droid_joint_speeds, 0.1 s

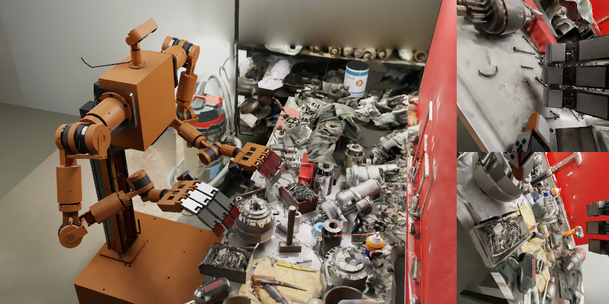R joints 102 -63 -130 -117 -88 70 101, 465 -356 209, 55 25 -80, -37 93 3, 114, tips -129 -32 146, -226 -161 109, -205 -195 105, -177 -220 91. L joints -79 -102 -67 84 -155 -29 15, 517 66 23, 30 16 -94, 88 33 34, 26, tips -135 68 120, -123 95 122, -99 122 122, -76 146 111. Camera 915 -1471 1281, -28 78 -56, 94 34 0

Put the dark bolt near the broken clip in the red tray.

[0.00, 0.00, 0.00, 0.00, 0.00, 0.00, 0.00, 0.00, 0.000, 0.000, 0.000, 0.000, 0.000, 0.000, 0.000, 0.000, 0.000, 0.000, 0.000, 0.000, -0.37, 0.86, 0.33, 0.08, -0.11, -0.07, -0.80, 0.79, 0.000, 0.000, 0.000, 0.000, 0.000, 0.000, 0.000, 0.000, 0.000, 0.000, 0.000, 0.000]
